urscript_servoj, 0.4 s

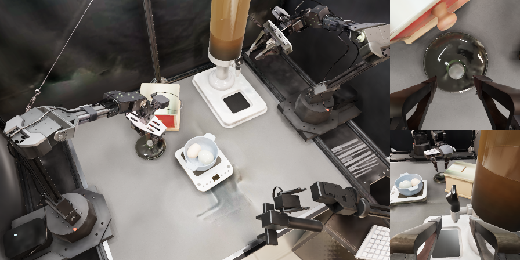R joints -100 -25 50 64 85 -116, 215 -310 233, 5 90 -42, 100 -6 -1, 37. L joints 26 7 26 2 56 -2, 162 151 68, 1 -2 -100, -88 -47 0, 46. Camera -411 264 977, 48 -26 -84, -46 -89 1
servoj([-1.7518, -0.4348, 0.8696, 1.1207, 1.4867, -2.0332]) # right
rq_move(75) # right
servoj([0.4556, 0.1296, 0.4481, 0.0417, 0.9856, -0.0303]) # left
rq_move(28) # left

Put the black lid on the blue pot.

rq_move(79) # right
servoj([0.4619, 0.1657, 0.5204, 0.0432, 0.8823, -0.0283]) # left
